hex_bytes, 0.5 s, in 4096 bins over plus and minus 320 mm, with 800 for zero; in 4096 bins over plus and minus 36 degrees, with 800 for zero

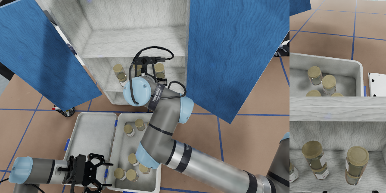R -74 603 459, 5 74 67, 100 0 -8, 72. L -264 709 97, 71 71 2, 2 0 -100, 71. Camera 923, -15 84 53, 98 18 0

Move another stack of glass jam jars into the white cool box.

81180C7FD7E17FE8132F17FF8027FE8008008002F1
